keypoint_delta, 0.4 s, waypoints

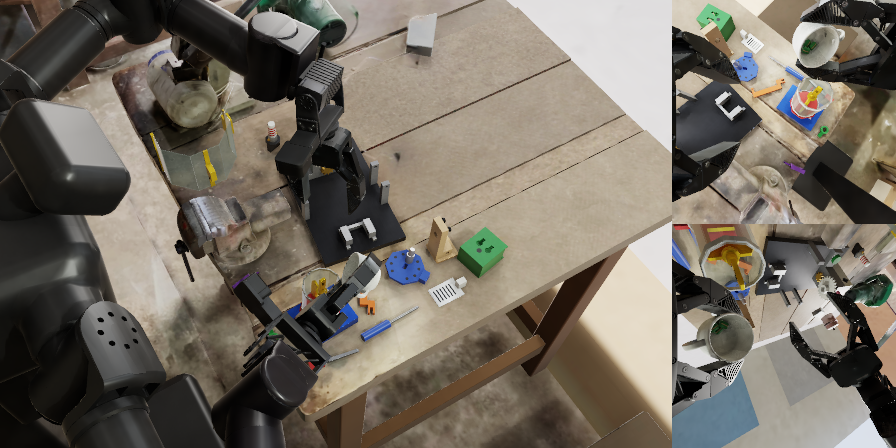R 54 1021 581, 57 18 80, 44 -89 -11, 60. L -8 1039 718, 6 97 -23, -92 15 37, 84. Camera 1211, 0 84 55, 100 0 0

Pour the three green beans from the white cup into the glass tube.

R499503499518466496483538505 L500500500496501502504499498
